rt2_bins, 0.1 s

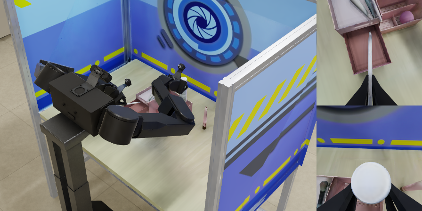R 624 17 215, 82 3 -57, 3 -100 0, 38. L 387 207 135, 51 -19 -84, -35 -94 0, 5. Camera -744 -1095 1513, 57 53 -63, 69 -73 0

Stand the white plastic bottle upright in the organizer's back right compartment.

0 127 128 117 128 128 128 176 130 130 125 130 132 129 255
